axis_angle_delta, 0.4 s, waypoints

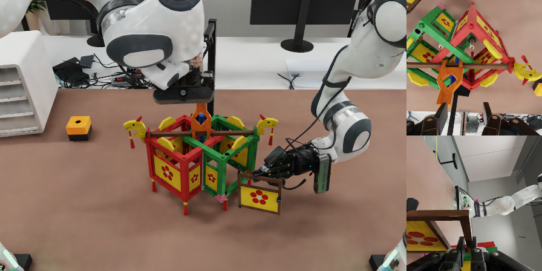R 200 -151 175, -39 92 -6, 9 10 99, 9. L 276 40 378, 53 1 -85, -6 100 -3, 48. Camera -502 0 817, 81 -1 -59, 0 -100 1

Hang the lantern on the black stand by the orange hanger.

right position: 0.0 0.0 0.0; rotation: 0.81 0.59 -0.09 0.1; gripper: 0.0
left position: 0.8 -3.3 1.3; rotation: 0.01 -0.01 -1.00 0.6; gripper: 4.9
